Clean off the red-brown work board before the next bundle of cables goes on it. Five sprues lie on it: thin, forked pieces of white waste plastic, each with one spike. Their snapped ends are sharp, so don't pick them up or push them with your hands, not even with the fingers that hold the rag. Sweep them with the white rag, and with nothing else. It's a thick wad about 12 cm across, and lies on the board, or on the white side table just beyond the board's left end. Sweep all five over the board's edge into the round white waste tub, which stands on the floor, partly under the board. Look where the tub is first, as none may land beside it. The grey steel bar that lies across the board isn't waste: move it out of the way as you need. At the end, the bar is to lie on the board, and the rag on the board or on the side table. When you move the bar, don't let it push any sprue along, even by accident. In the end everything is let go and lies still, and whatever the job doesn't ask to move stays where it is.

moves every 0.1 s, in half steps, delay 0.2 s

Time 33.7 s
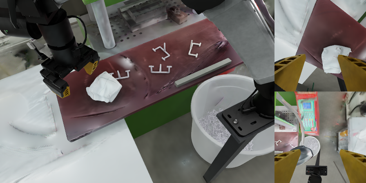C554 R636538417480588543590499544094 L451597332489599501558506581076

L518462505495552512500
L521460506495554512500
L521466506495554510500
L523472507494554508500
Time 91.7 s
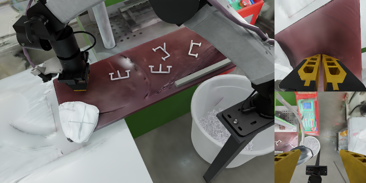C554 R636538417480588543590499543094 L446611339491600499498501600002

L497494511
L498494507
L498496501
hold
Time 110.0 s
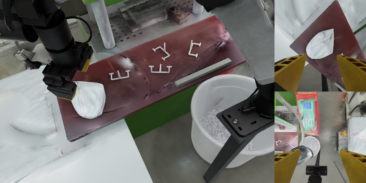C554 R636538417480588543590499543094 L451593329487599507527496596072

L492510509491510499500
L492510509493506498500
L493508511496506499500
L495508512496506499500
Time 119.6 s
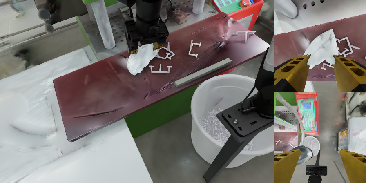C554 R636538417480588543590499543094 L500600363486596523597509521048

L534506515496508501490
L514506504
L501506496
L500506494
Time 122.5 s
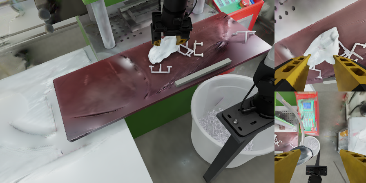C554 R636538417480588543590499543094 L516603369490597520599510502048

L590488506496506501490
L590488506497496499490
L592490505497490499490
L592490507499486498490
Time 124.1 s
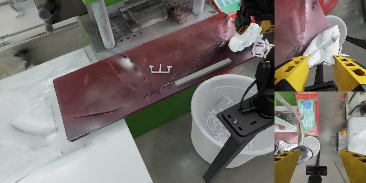C554 R636538417480588543590499543094 L579603372498599511600503491048

L518418524510490499490
L498390526510492499490
L465384517515490500490
L443386511523490499490
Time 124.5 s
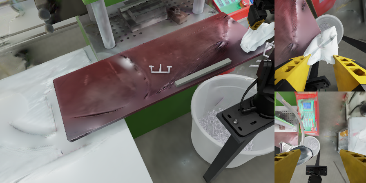C554 R636538417480588543590499543094 L585598371498600507600503494048

L400418487521486502490
L375444470518486505490
L359466450513488507490
L353486432507492508490
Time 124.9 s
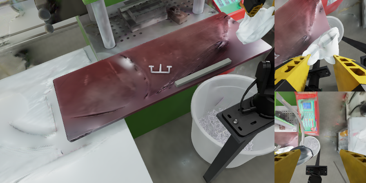C554 R636538417480588543590499543094 L574584369497599510600502504048

L355490430505496509490
L359490429505498509490
L362490427503502510490
L364492427503504510490
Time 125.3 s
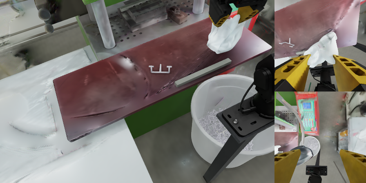C554 R636538417480588543590499543094 L545582356491599511597506523048

L365492429505504509490
L360490434505504511490
L354484441506504513490
L345474445507504517490
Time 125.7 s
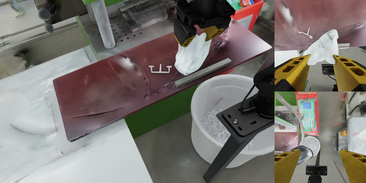C554 R636538417480588543590499543094 L523584341490599508594507534048

L347472447507502517490
L353474445507500515490
L378474456507502515490
L400476466505502515490
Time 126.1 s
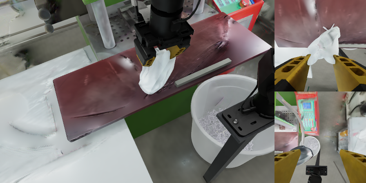C554 R636538417480588543590499543094 L503584332488599508592508539048

L435474485507504515490
L456474495506504513490
L470474499506504513490
L473476500506504513490
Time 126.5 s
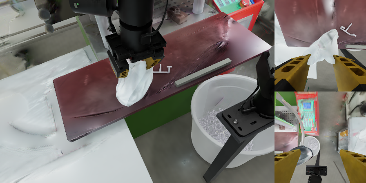C554 R636538417480588543590499543094 L491584327486599508591510541048

L473476500504502511490
L475476499504502511490
L479480500503502510490
L487490500504500505490
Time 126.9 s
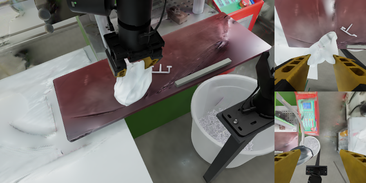C554 R636538417480588543590499543094 L490583327484598509591511540048

L494494500
L496496501
hold
hold
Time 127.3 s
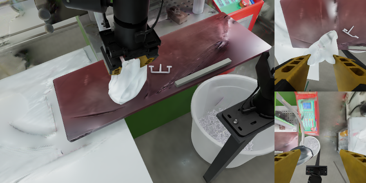C554 R636538417480588543590499543094 L488581326482598511591513540048

hold
hold
hold
hold
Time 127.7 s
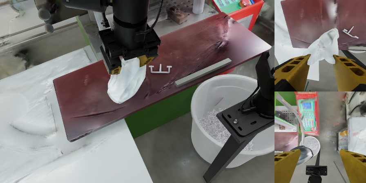C554 R636538417480588543590499543094 L488581327481598511591513540048

hold
hold
hold
hold
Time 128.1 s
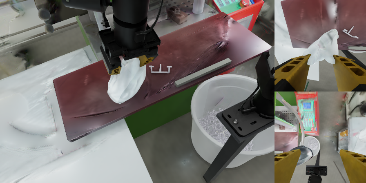C554 R636538417480588543590499543094 L488581327481598511591513540048

hold
hold
hold
hold
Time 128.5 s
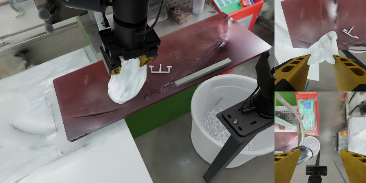C554 R636538417480588543590499543094 L488581327481598511591513540048

hold
hold
hold
hold
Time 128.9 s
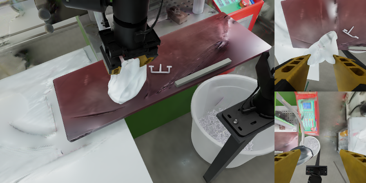C554 R636538417480588543590499543094 L488581327481598511591513540048

hold
hold
hold
hold
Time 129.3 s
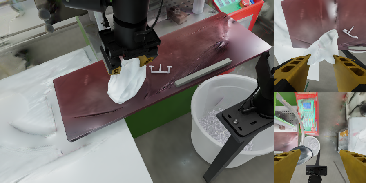C554 R636538417480588543590499543094 L488581327481598511591513540048

hold
hold
hold
hold
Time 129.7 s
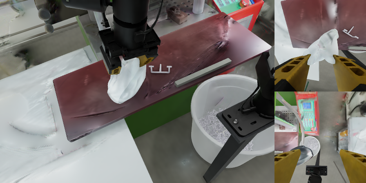C554 R636538417480588543590499543094 L488581327481598511591513540048

hold
hold
hold
hold
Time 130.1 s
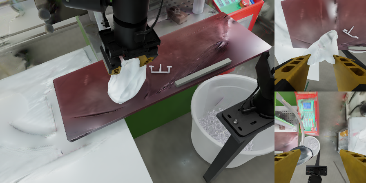C554 R636538417480588543590499543094 L488581327481598511591513540048

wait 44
L506524505
L511548509
L526582515
L541604519497500490490
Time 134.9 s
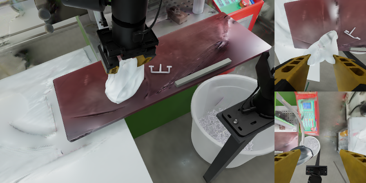C554 R636538417480588543590499543094 L485582327477597512590517540048

L529596527497500490490
L517588528496500489490
L533570534495498485490
L561556535492498481490
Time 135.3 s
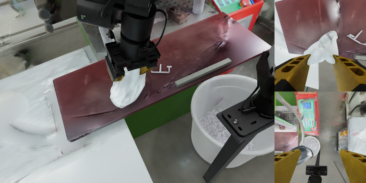C554 R636538417480588543590499543094 L486594332475596513590518539048

L583540539492498481490
L591530537492496481490
L597520535491496484490
L597510537492496488490
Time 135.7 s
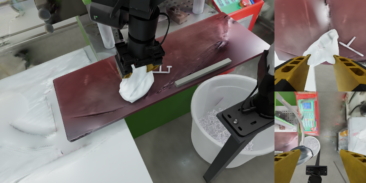C554 R636538417480588543590499543094 L492600339482598511592513537048

L600510538495500489490
L604512539495502491490
L609512540495504491490
L611512539496506493490
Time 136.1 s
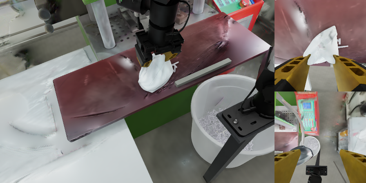C554 R636538417480588543590499543094 L506600349487599510594509534048

L611512535496506493490
L611514528496506493490
L612514524494504494490
L611514520494504494490
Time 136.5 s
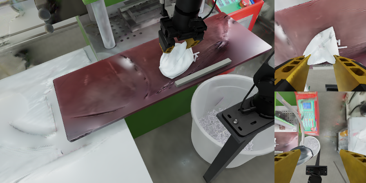C554 R636538417480588543590499543094 L522600359490599513596507526048

L610514518494504495490
L607514515494504495490
L605516514492504496490
L598516512493502498490
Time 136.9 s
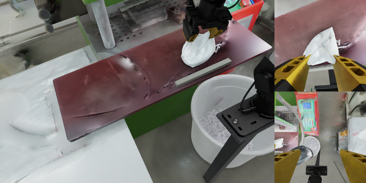C554 R636538417480588543590499543094 L540599368493599515599504517048

L590516508493500498490
L581516506494498500490
L575516506494496500490
L573512511494496502490
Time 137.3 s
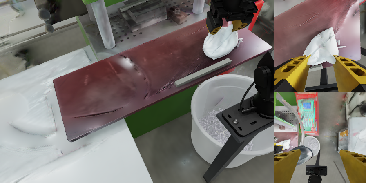C554 R636538417480588543590499543094 L558600373496599516600502509048

L570508518496498501490
L570504522
L569504520499498503490
L569506520499498503490
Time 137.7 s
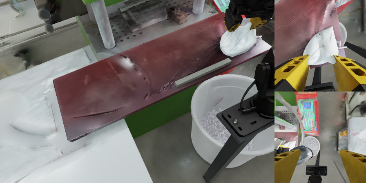C554 R636538417480588543590499543094 L572601375498599514600501506048

L553490515
L537474512499498504490
L505440503499496504490
L482416495500496506490
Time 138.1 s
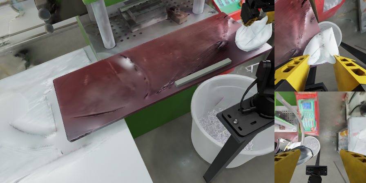C554 R636538417480588543590499543094 L583599379500599514600500504048

L446418487504492507490
L417426484513490509490
L387456472512486511490
L373482462509488514490
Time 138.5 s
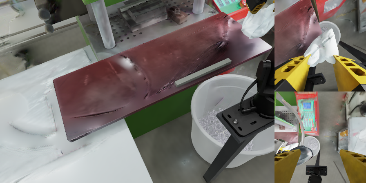C554 R636538417480588543590499543094 L581588378499599514600500508048

L385504454503492516490
L407518451497498516490
L446516467495504512490
L471516475494506508490
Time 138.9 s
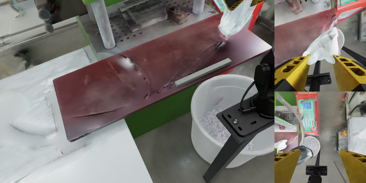C554 R636538417480588543590499543094 L561582374493597521598503520048

L488516481495506506490
L490516482495504504490
L490516482495502504490
L490516482495502504490
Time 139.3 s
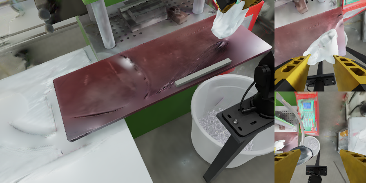C554 R636538417480588543590499543094 L559582373491597522598505519048

L493512485495502504490
L495506491
L496502495
L497502497
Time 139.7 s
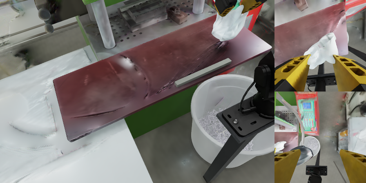C554 R636538417480588543590499543094 L558584371490597520598506518048

hold
hold
hold
hold
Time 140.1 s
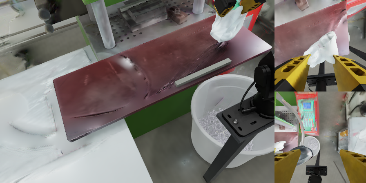C554 R636538417480588543590499543094 L558584371490597520598507518048

hold
hold
hold
hold
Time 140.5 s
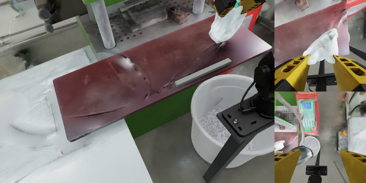C554 R636538417480588543590499543094 L558584371490597520598507518048

hold
hold
hold
hold
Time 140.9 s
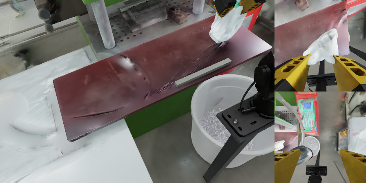C554 R636538417480588543590499543094 L558584371490597520598507518048

hold
hold
hold
hold
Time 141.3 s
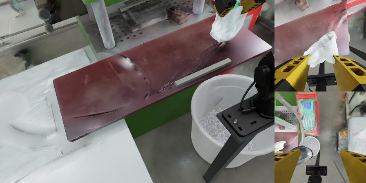C554 R636538417480588543590499543094 L558584371490597520598507518048

hold
hold
hold
hold
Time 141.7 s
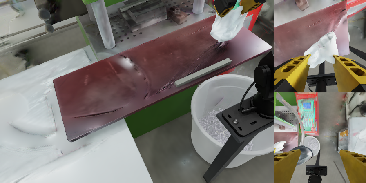C554 R636538417480588543590499543094 L558584371490597520598507518048

hold
hold
hold
hold
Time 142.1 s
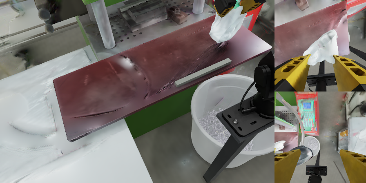C554 R636538417480588543590499543094 L557584371490597520598507518048

hold
hold
hold
hold
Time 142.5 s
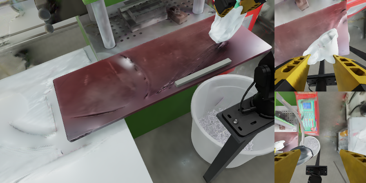C554 R636538417480588543590499543094 L557584371490597520598507518048

hold
hold
hold
hold
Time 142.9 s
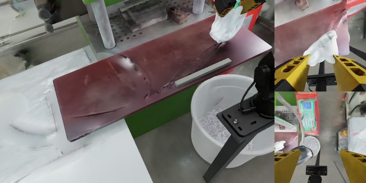C554 R636538417480588543590499543094 L557584371490597520598507518048

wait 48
L497516509
L493534517
L489554524
L487562525
L487562527
